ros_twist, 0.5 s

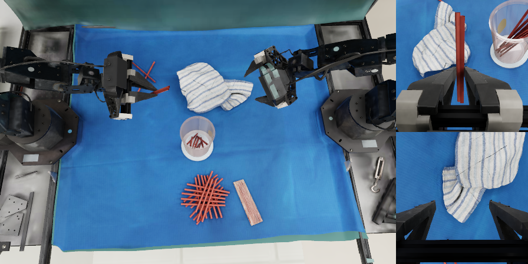R 75 -146 136, 13 56 -82, 80 43 42, 67. L 42 125 187, 10 -82 -57, -97 5 -24, 8. Camera -271 28 795, 32 -2 -95, -4 -100 1

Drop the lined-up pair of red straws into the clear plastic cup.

right_twist: {linear: {x: 0.050, y: -0.068, z: -0.036}, angular: {x: -0.34, y: -0.06, z: 0.08}}
right_gripper: {position: 0.067}
left_twist: {linear: {x: -0.052, y: -0.068, z: 0.028}, angular: {x: -0.34, y: 0.25, z: -0.02}}
left_gripper: {position: 0.000}
